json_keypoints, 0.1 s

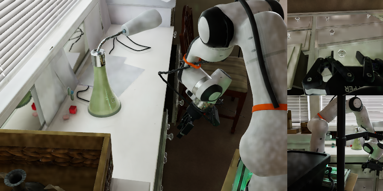R 372 -346 -151, 37 33 -87, -32 92 21, 69. Camera 106 516 766, 36 -70 -62, -89 -46 0
{"arm": {"points": [326.9, -386.1, -47.0, 386.2, -387.2, -160.4, 357.5, -305.3, -141.3]}}

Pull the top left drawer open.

{"arm": {"points": [327.6, -387.5, -48.1, 387.3, -388.0, -161.1, 358.5, -306.7, -142.2]}}
